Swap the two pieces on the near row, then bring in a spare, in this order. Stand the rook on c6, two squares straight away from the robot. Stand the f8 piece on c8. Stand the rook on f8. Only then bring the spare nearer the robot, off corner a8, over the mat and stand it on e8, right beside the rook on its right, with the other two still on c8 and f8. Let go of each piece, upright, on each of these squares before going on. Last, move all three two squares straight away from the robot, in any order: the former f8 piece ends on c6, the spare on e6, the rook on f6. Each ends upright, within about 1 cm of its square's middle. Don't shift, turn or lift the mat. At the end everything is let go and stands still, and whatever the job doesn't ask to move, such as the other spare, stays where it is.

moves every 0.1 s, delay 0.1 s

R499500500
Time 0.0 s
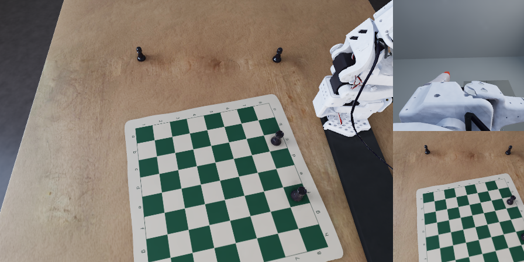C561 R575544320551414500495497600115

R497498500500500498500
R495497500501498496500
R492495500502496494500
R488493500503495491500
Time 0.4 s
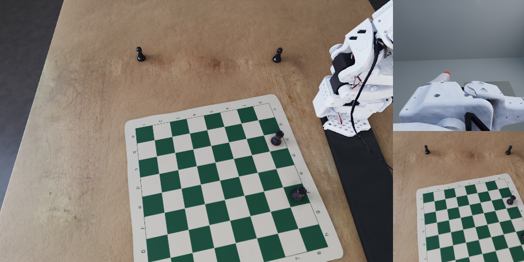C561 R574544320549413500493496600115

R483490500503494487500
R481490500503492486500
R479490499504490485500
R476490499505489484500
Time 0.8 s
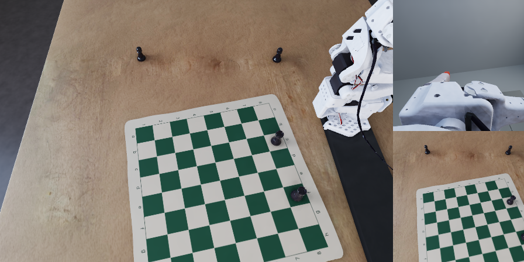C561 R568540320534406501480494598115

R474490499504489482500
R471491498503488480500
R470493497502487480500
R467494497502485478500
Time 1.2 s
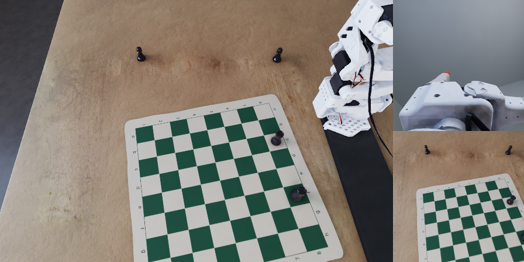C561 R557536319510400500460496592115

R465497496501483477500
R463500495500483476500
R462502494499482474500
R462506493498482473500
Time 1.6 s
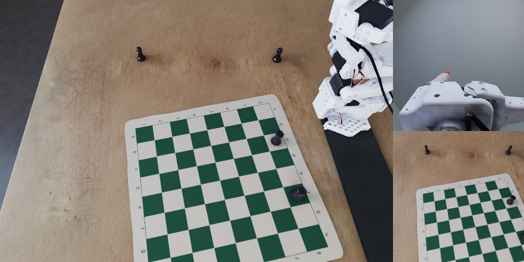C561 R542535317477403497438512578115

R462510492497482473500
R462513492496483472500
R463517491495483471500
R466521490494483470500
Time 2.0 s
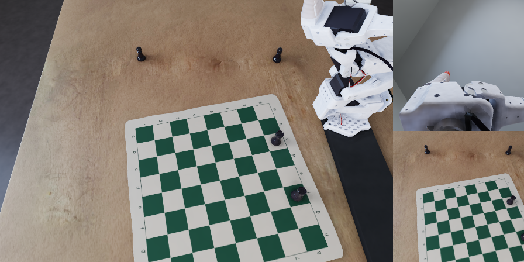C561 R527539314443419490430543557115

R467525489493484469500
R470528488492486469500
R473531488491487468500
R476533489490489467500
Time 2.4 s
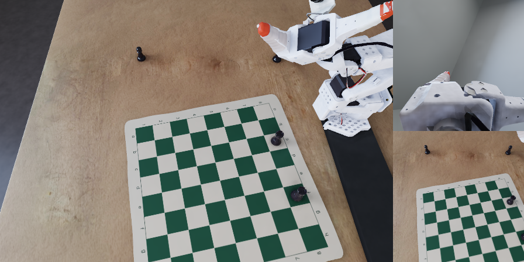C561 R513550309416449481446577534115

R480536489490491467500
R485538490490492467500
R489539491490494466500
R493539491490496466500
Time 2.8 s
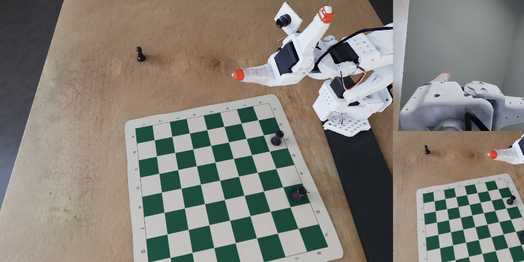C561 R506565305404490474487598513115

R498539492491498467500
R502539493492500468500
R506537495493502468500
R509536497495503468500
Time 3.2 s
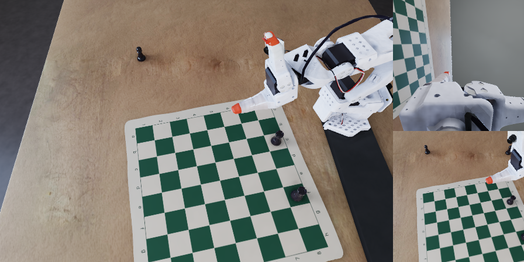C561 R505579302408526470528596499115

R512534498496505469500
R515532499496506470500
R518528500498507472500
R519525502499508473500
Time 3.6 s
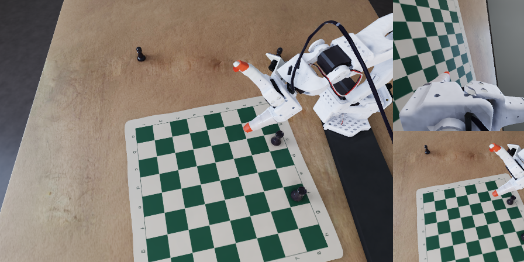C561 R510595301430565473570570486115

R520523503501509474500
R521520504502508475500
R521516505503509477500
R521514505503509479500
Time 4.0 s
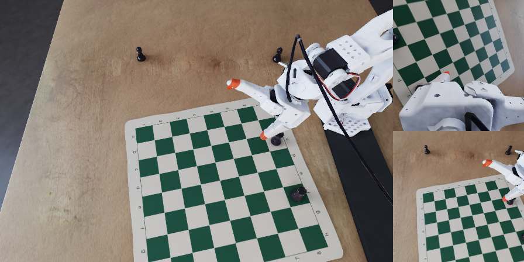C561 R519604302455587480588540475115

R521512506504508480500
R520509506505508482500
R518507506505508484500
R517505506505507485500
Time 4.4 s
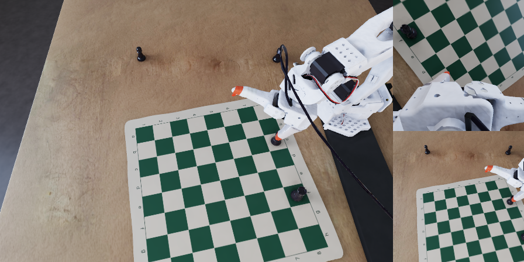C561 R527608304477597489592518464115

R516504505505506487500
R514503505505505489500
R512502505505504490500
R510501504504503492500
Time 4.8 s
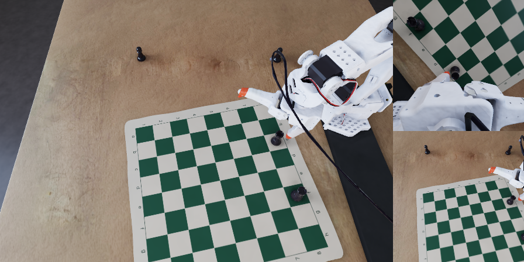C561 R532610306493600496590505456115

R507500503503502494500
R505500502502501496500
R504501502501500497500
R503501502
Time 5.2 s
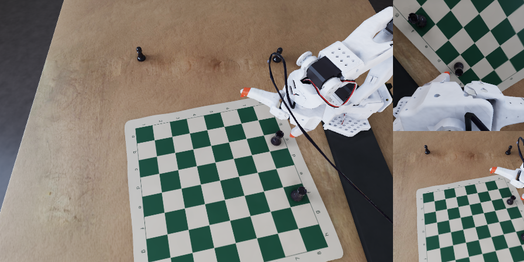C561 R534610306498600499589502454115

R503500502
R503500502
R503501501
hold
hold
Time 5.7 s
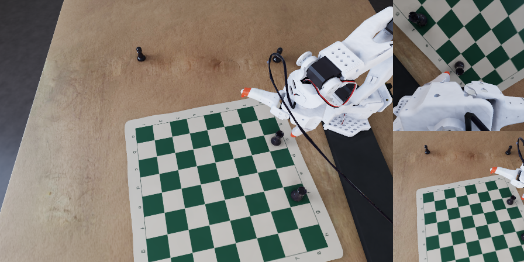C561 R534610306499600499589501454115

R501504503500501500460
R501508504500502501460
R500511502499502501460
R497513501499501502460
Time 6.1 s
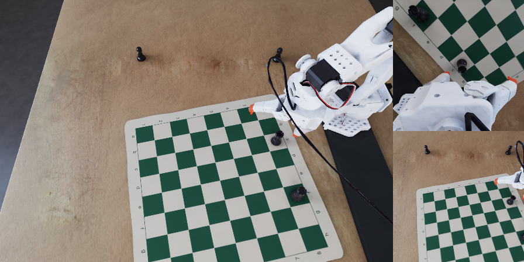C561 R536612307502600501589499454079

R496513501499501502460
R495513502499502501471
R492506502499501502477
R490500501499501503487
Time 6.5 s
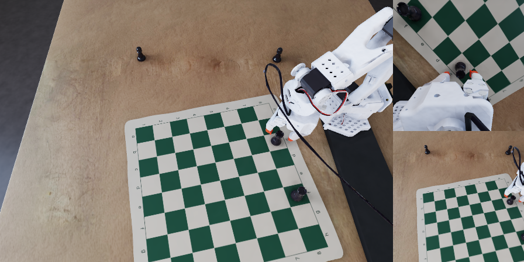C561 R535616308501600501588499453031

R492499500499501503481
R494500499499501503486
R495500499499501503493
R495499499498501504500
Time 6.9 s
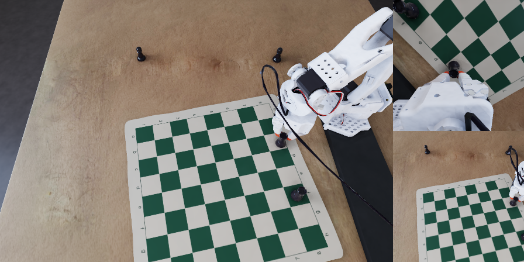C561 R535617308503600502588498453012

R495499499498501504500
R495500499499501503500
R497494500
R500489501
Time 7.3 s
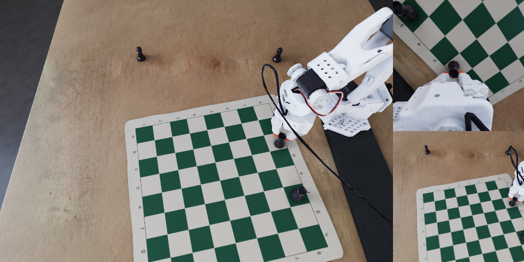C561 R534617308501600501588500452012

R492486499
R484485498501500498500
R485488498501500497500
R487489498
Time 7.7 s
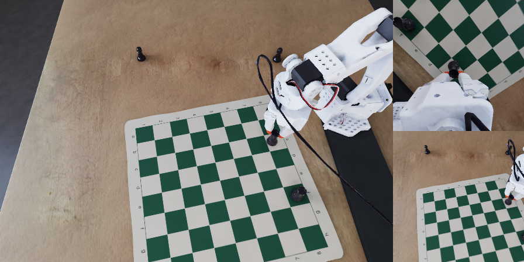C561 R529612307498600499588501452012

R495494500
R501498501
R503500502
R502500501
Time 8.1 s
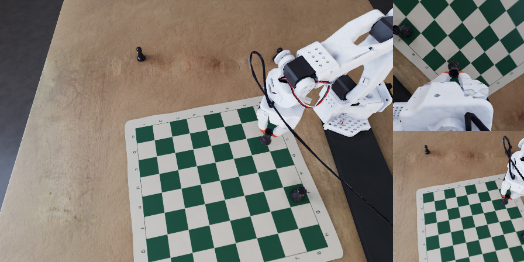C561 R525609306498600499588502452011

R503500501
R503500501
hold
hold
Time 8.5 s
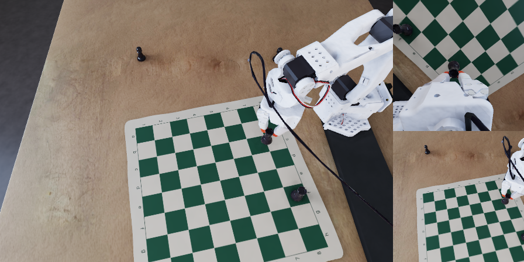C561 R526609307499600500588501452011

hold
hold
R494501499
R488502498499500502500
R488502499
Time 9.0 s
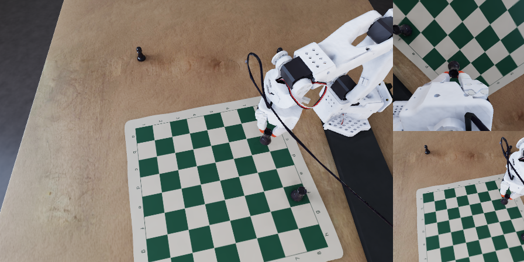C561 R525609306500600500588500452011

R488503498
R487503498
R487503498
R486504498
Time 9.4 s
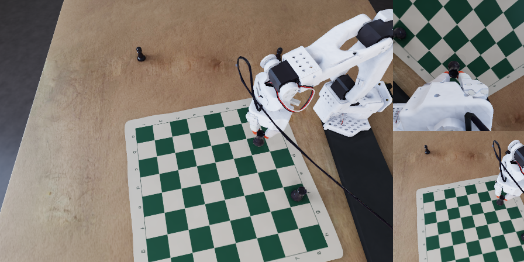C561 R522610306502600501588499452011

R486505498
R487506498
R487506498
R488507498
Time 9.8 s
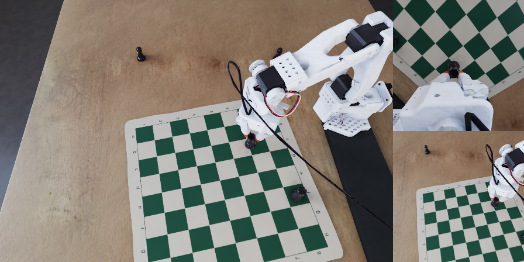C561 R518612306502600501588499452011

R490509498
R494509499500500501500
R498508500
R498503498499500502504
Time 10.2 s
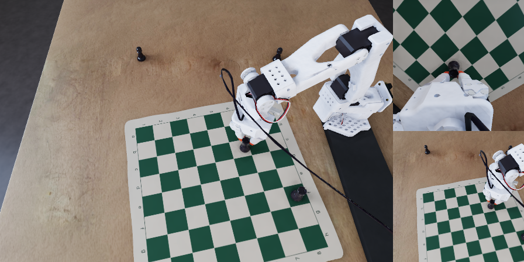C561 R516616305502600501588499452011

R497499497499499504500
R498499497499499503510
R499499497499500502509
R501496496499500502517
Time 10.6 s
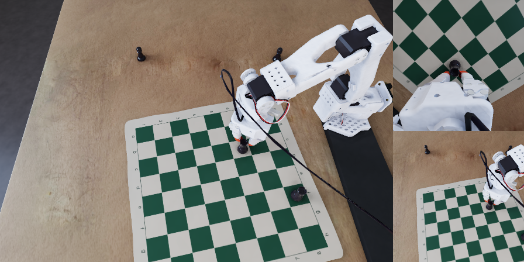C561 R515616305502600501588499452019

R504493497500500501514
R502485496499499502508
R498478496
R497485496
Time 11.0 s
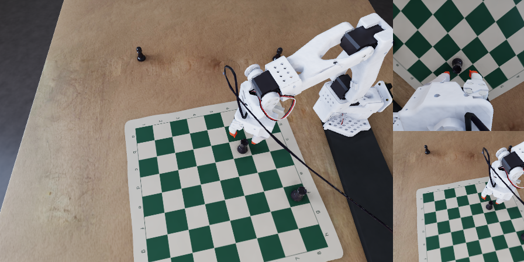C561 R516613305501600501588499453034

R498495497
R501499498
R501499498
R501499498
R501498498
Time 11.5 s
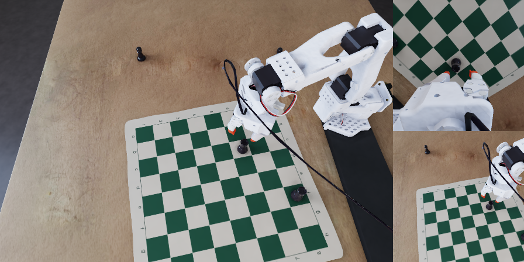C561 R516610304500600500588500453034

R500499499
hold
hold
R502500497
R505500490
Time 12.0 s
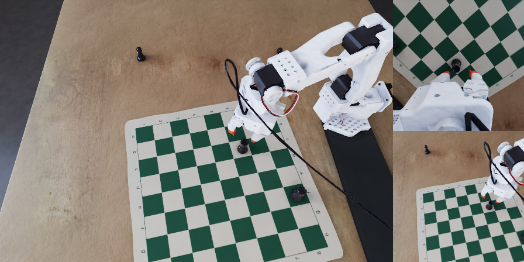C561 R516610304499600500588501453034

R509500481
R513501474499501500500
R519502470
R524502469
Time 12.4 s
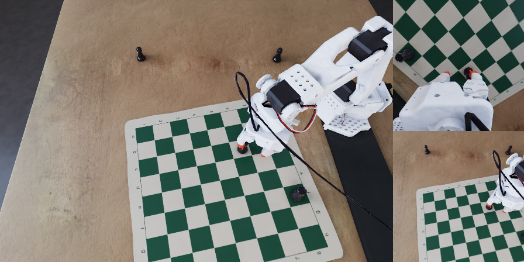C561 R519610297499600499588501452034

R527501470499500500500
R528501472
R528501477499500501500
R524501482
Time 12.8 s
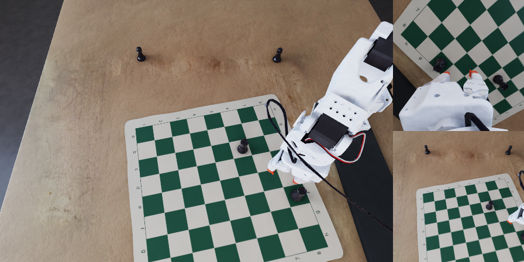C561 R533610283501600501587499451034

R518501486498500501500
R510501490
R503501495
R499501497
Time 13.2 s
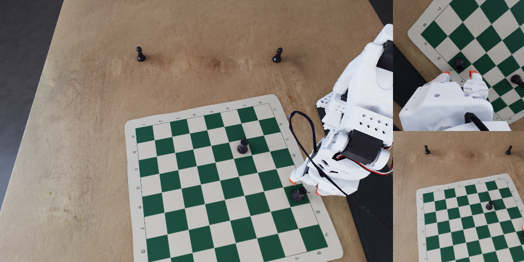C561 R540610279502600502587499451034

R498500497
R498500496
R498500497
R498500497
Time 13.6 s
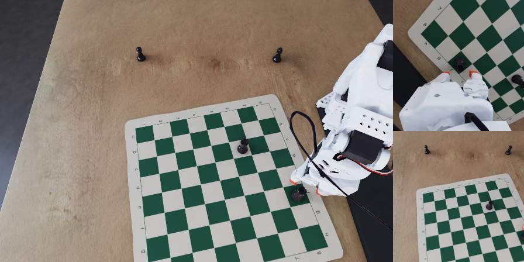C561 R540611279501600501587499451034

R499500498
hold
hold
hold
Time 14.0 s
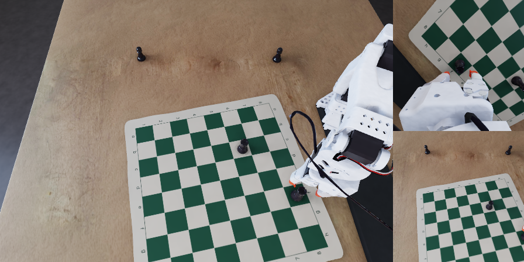C561 R540611279501600500587499451034

R500503501501501500500
R501506503
R502511503502500499500
R501513502
